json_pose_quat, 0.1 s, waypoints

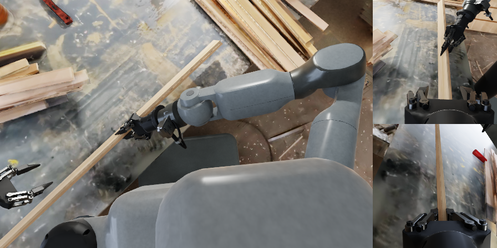R 245 219 57, -11 81 -57, 64 50 59, 16. L 141 403 190, 30 -62 -73, -78 -59 18, 66. Camera 119 12 973, 15 -2 -99, -11 -99 0
{"right": {"position": [0.245, 0.219, 0.057], "rotation": [0.202, -0.278, -0.842, -0.416], "gripper": 0.016}, "left": {"position": [0.141, 0.403, 0.190], "rotation": [0.235, 0.846, -0.385, 0.286], "gripper": 0.066}}

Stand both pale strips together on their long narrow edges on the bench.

{"right": {"position": [0.244, 0.217, 0.057], "rotation": [0.260, -0.329, -0.847, -0.326], "gripper": 0.000}, "left": {"position": [0.109, 0.432, 0.217], "rotation": [0.169, 0.832, -0.403, 0.342]}}
